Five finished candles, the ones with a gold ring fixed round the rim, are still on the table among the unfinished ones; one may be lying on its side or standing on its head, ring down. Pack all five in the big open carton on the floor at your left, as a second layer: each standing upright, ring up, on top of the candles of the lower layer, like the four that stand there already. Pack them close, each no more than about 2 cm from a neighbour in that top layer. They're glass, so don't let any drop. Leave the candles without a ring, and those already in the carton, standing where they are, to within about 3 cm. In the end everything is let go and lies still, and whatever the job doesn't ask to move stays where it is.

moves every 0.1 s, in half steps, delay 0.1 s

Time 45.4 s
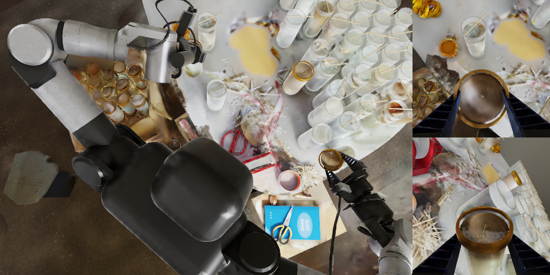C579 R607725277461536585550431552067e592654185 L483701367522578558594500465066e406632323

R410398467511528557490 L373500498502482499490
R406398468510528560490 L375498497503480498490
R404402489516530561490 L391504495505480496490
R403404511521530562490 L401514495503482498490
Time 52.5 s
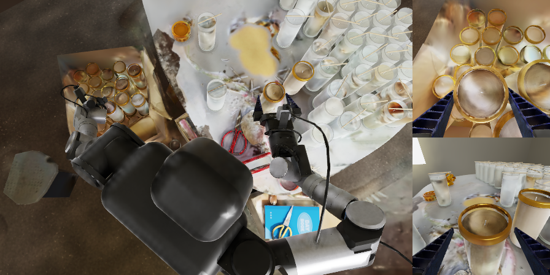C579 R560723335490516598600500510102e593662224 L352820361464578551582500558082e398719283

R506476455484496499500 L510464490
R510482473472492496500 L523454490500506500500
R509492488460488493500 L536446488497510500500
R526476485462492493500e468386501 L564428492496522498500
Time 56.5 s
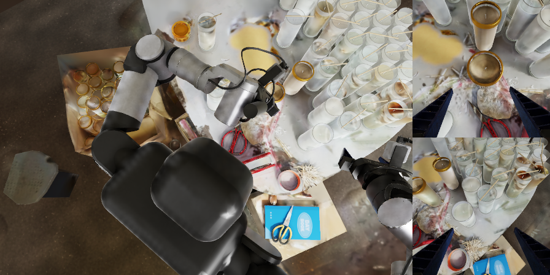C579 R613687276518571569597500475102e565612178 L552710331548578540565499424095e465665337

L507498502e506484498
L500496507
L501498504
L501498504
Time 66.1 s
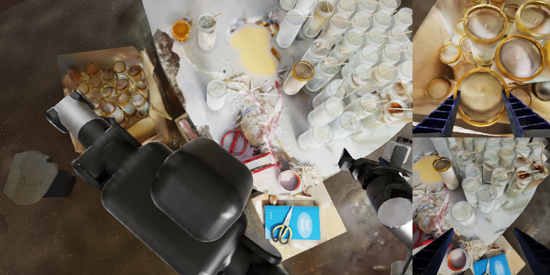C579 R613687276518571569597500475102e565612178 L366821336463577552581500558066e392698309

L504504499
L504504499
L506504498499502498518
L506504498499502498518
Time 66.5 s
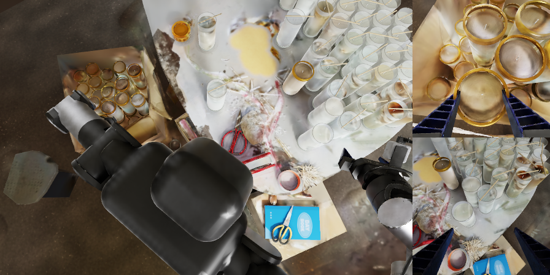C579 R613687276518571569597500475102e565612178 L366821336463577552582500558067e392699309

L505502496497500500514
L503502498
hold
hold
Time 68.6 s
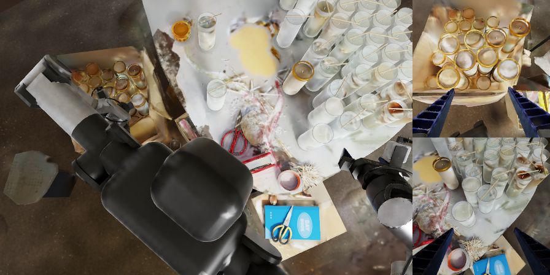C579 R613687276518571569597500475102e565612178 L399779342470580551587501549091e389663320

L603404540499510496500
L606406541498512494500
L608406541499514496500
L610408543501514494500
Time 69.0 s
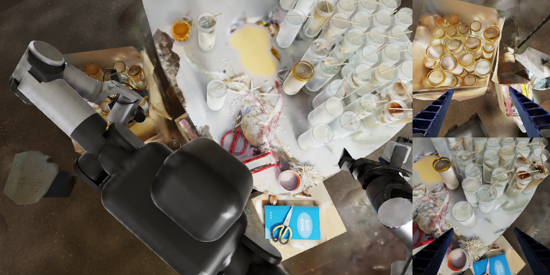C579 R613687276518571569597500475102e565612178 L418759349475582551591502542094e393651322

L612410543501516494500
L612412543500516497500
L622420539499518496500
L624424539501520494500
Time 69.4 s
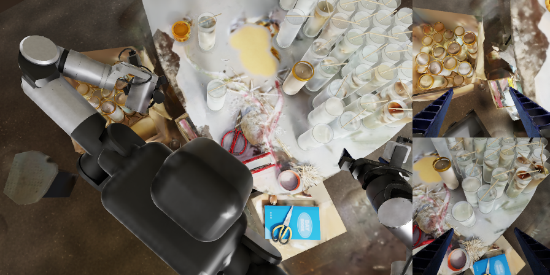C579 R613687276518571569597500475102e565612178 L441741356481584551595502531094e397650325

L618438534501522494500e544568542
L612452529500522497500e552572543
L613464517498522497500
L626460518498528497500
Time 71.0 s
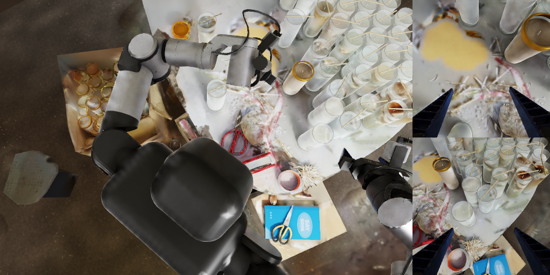C579 R613687276518571569597500475102e565612178 L551715357539583540573499431094e462666337

L625482486507532492500
L615484486508530494500
L583488490504520495500
L557492492500512497500
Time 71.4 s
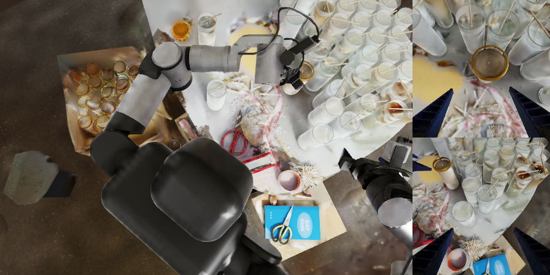C579 R613687276518571569597500475102e565612178 L576711353552578534554500416094e477665330

L527496500
L509498498
hold
hold
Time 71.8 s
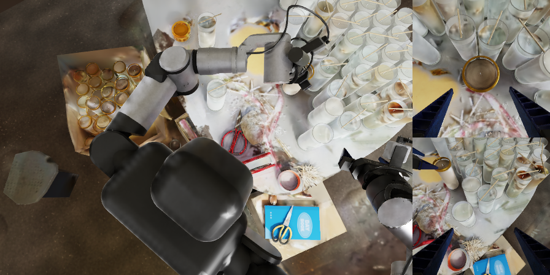C579 R613687276518571569597500475102e565612178 L581710353554578532550500414094e482664327

hold
L514518505
L524534512
L527544520
L528550524
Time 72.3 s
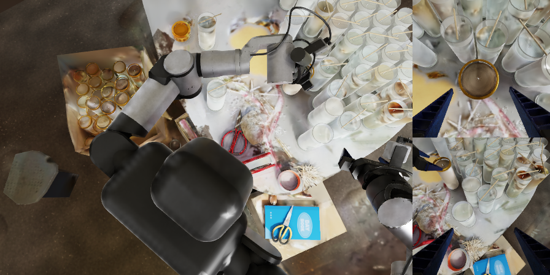C579 R613687276518571569597500475102e565612178 L585714354555578531550500413094e485666324

L526544521
L522536519
L511518512
L501504504
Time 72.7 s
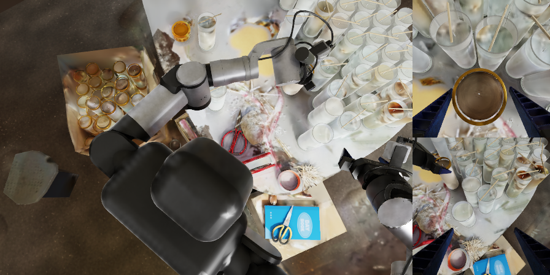C579 R613687276518571569597500475102e565612178 L590723358554578531550500413094e491668318

hold
hold
hold
L501498502500500500460
L501498502500500500460
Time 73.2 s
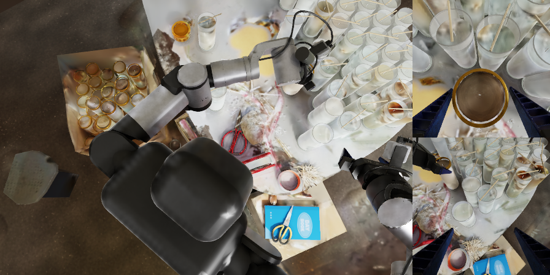C579 R613687276518571569597500475102e565612178 L590723358554578532550500414087e492668317

L502500499500500500460
L500500497500500500460
L500500497500500500460
L502500499500502500460
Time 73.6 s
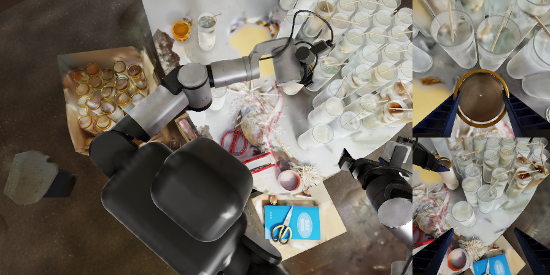C579 R613687276518571569597500475102e565612178 L590723358554578532551500414067e492668317

L500478500
L500456500
L479416508502498496490
L456390515502494496490
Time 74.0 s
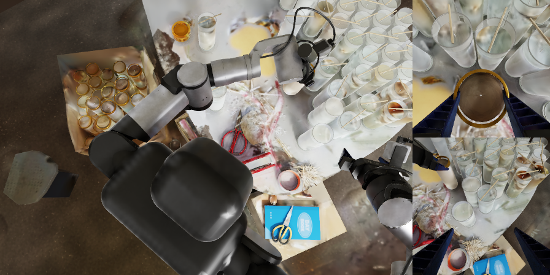C579 R613687276518571569597500475102e565612178 L589718357553579531551500414067e491665318

L426400518503494498490
L412416509502496499490
L386448515
L374468515503500498490
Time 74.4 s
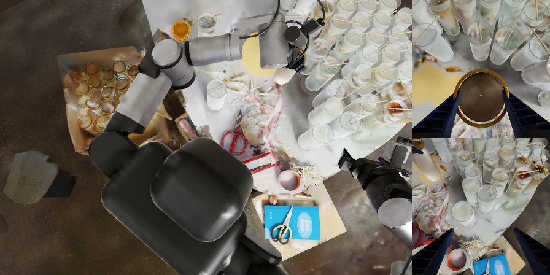C579 R613687276518571569597500475102e565612178 L572700361552579534555500416067e475660331

L362488513
L364494509e368524534
L363498511502496499490e372522519
L364500512500490497490
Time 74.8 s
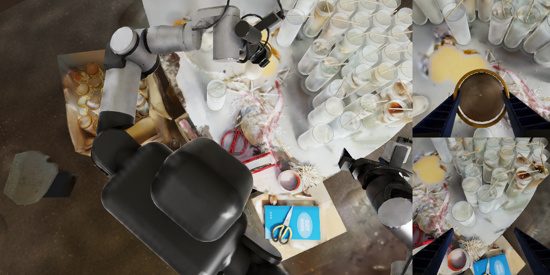C579 R613687276518571569597500475102e565612178 L543699364551578535556500417067e447662340

L362498513502480499490
L361496512502470499490
L361494512503462500490
L360494513503454500490
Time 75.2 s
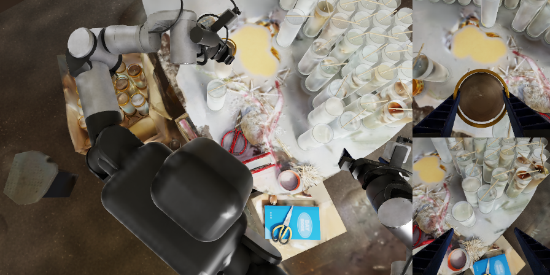C579 R613687276518571569597500475102e565612178 L513700367544579543571499429067e422659339

L360494513503446500490e417468463
L358492514503440500490e432464459
L361492512504434499490
L358494511504430502490
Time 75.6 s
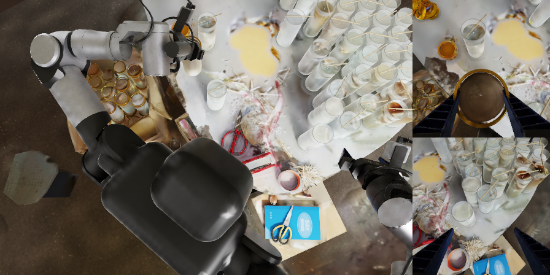C579 R613687276518571569597500475102e565612178 L482699369522579558594499466067e405651331

L360506503502434503490
L359514499504436502490
L363532491502442503490
L364546485501448504490
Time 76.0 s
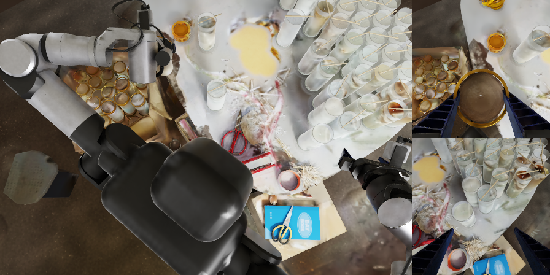C579 R613687276518571569597500475102e565612178 L453702369491578562599499516067e396637319

L368560474500456503490
L373566471500460503490e505440446
L381578462498468504490
L387584460499474506490
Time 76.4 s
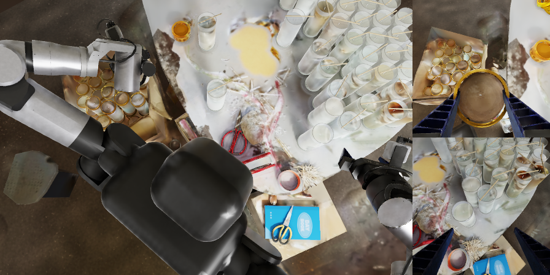C579 R613687276518571569597500475102e565612178 L427715364472578556589498546067e395624307

L394592452498480504490
L397594450498484504490
L394594449498486504490
L394594449500488503490
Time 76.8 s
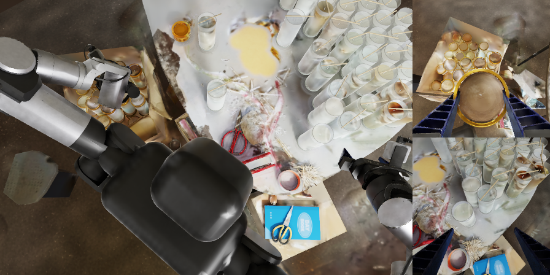C579 R613687276518571569597500475102e565612178 L407735356464578552581499558067e395625308

L389590449497488502490
L384584455497490502490
L375576464499496506490
L368572464499500506490
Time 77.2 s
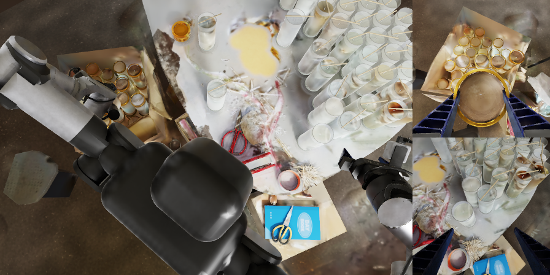C579 R613687276518571569597500475102e565612178 L386754347463578549578498563067e392633313

L363558471499504506490
L359544479499510506490
L360548487500514507490
L363560491500516507490
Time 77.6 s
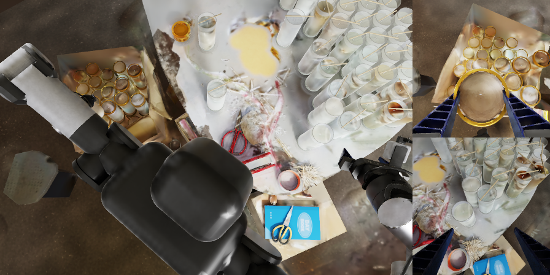C579 R613687276518571569597500475102e565612178 L361767342465579551581498558067e389645315

L394576495499514506490
L416582498500510507490
L454598502502508503490e476604468
L471604504501504504490e480604457
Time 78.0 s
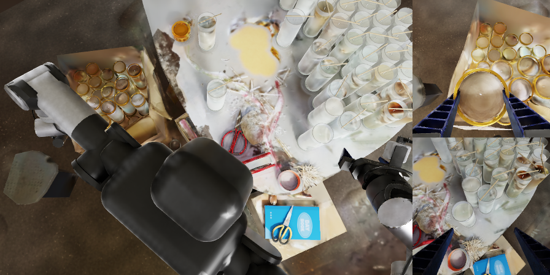C579 R613687276518571569597500475102e565612178 L343786340469579553586499551067e386667315

L479604506
L486602511
L491576512
L494550515
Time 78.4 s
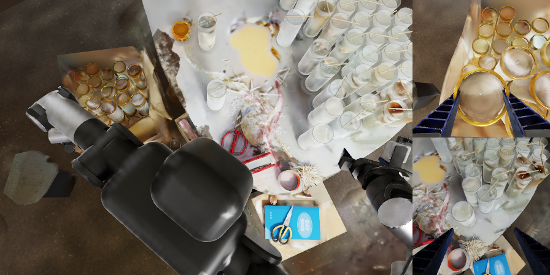C579 R613687276518571569597500475102e565612178 L342810338469579552586500551067e385688307

L490516517
L492498513
L491492512e494498492
L493492510e494498492
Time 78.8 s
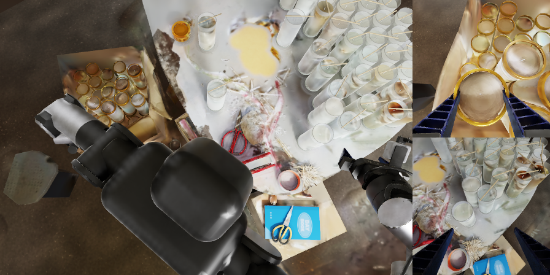C579 R613687276518571569597500475102e565612178 L341815339468579553586500551067e386695304

L492492506
L494494505
L496494508
L496496505
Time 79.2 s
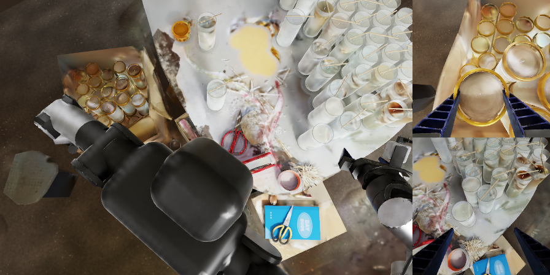C579 R613687276518571569597500475102e565612178 L341814340468578553586500551067e386695304

L497496502
hold
hold
hold
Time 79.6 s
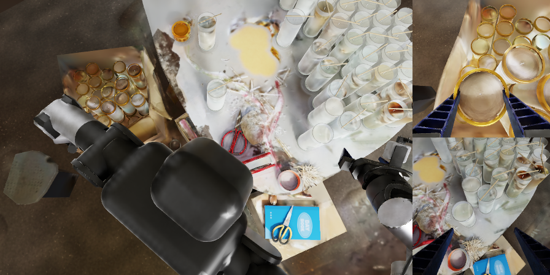C579 R613687276518571569597500475102e565612178 L340814340468578554586501550067e386695304

hold
L512510506
L522520513
L526530515
L520530513
L509524508
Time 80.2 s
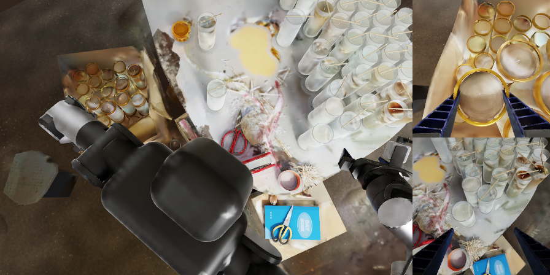C579 R613687276518571569597500475102e565612178 L344818342468578554586501550067e388698304

L505520506
L502510503
L502504503
L504504502
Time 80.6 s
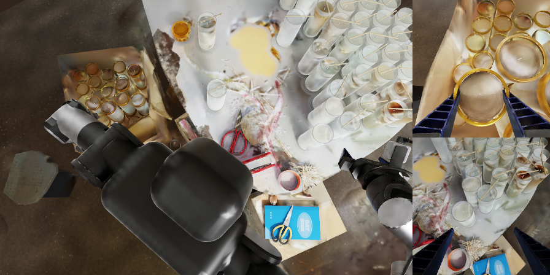C579 R613687276518571569597500475102e565612178 L344821342468578554586501550067e389702302

L504502502
L504502499500500497516
L504502499500500497516
L502502499500500500514
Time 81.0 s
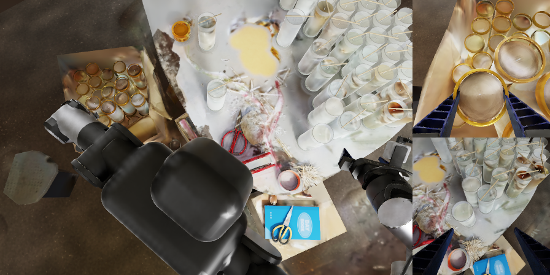C579 R613687276518571569597500475102e565612178 L344821343468578554586500550074e389702302

L502504496
L505504496
L503504498
hold
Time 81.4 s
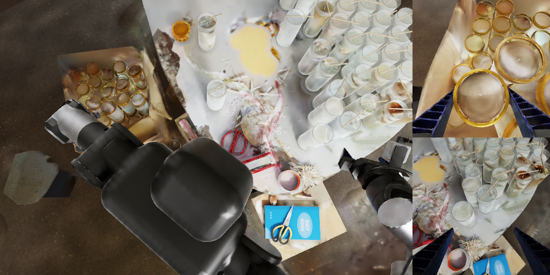C579 R613687276518571569597500475102e565612178 L344821343468578554586500550083e389702302

hold
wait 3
L506480491
L511460482
L513444470
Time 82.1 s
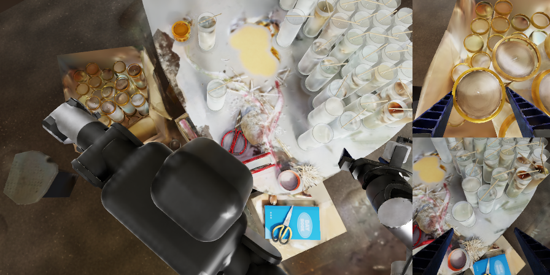C579 R613687276518571569597500475102e565612178 L346818342468577555587500550083e388698304

L520440463
L526428468
L531418472
L535412476e484408515
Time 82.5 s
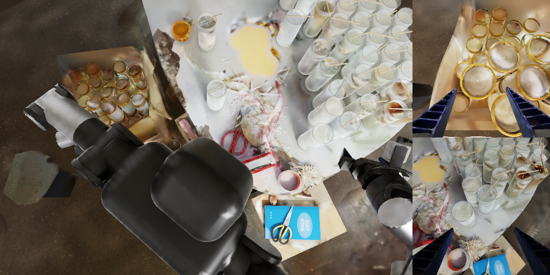C579 R613687276518571569597500475102e565612178 L350804337468577555587500550083e384683309

L535412476e490410510
L529432486
L520454487
L510478493
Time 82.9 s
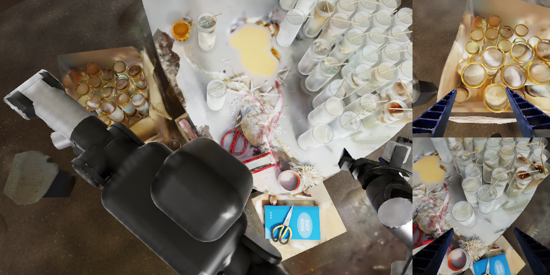C579 R613687276518571569597500475102e565612178 L356788334468578555587500550083e382667312

L500492497
hold
hold
hold
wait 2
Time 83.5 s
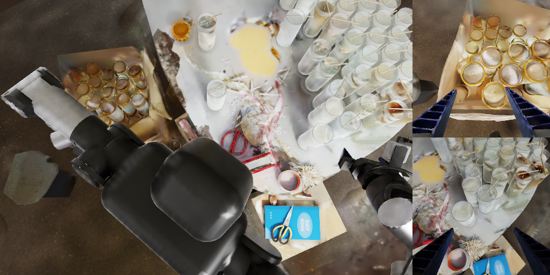C579 R613687276518571569597500475102e565612178 L357786333469578554586500550083e383665312

hold
hold
hold
hold
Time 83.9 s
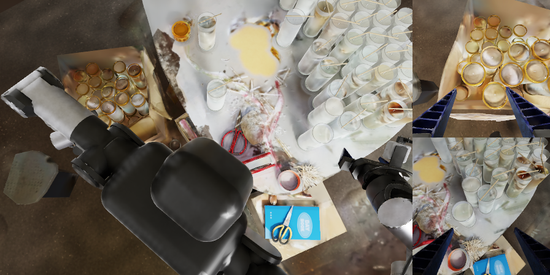C579 R613687276518571569597500475102e565612178 L357786333468578554586500550083e383665312

hold
hold
hold
hold
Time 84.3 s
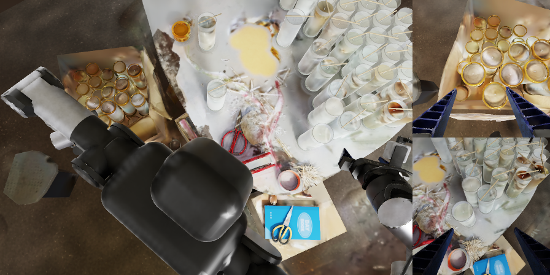C579 R613687276518571569597500475102e565612178 L357786333468578554586500550083e383665312

hold
hold
hold
hold
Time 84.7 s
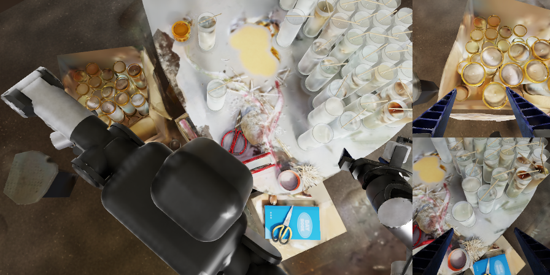C579 R613687276518571569597500475102e565612178 L357786333468578554586500550083e383665312

done
